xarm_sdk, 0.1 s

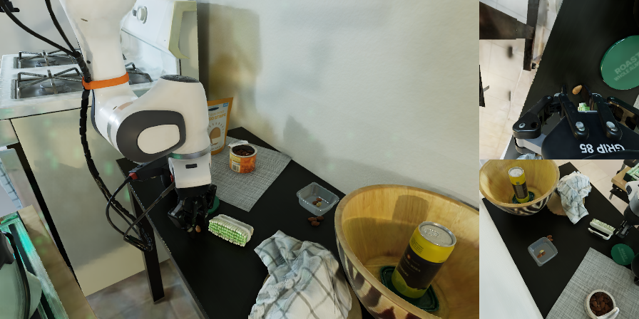R 365 -51 13, -1 -7 -100, 97 23 -3, 35. Camera 95 -437 502, 61 58 -54, 71 -70 5
arm.set_servo_cartesian([365.4, -51.4, 13.0, -178.4, 4.0, 103.4])
arm.set_gripper_position(335)

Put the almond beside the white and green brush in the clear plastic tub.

arm.set_servo_cartesian([370.3, -49.7, 13.3, -179.9, 4.5, 105.3])
arm.set_gripper_position(0)
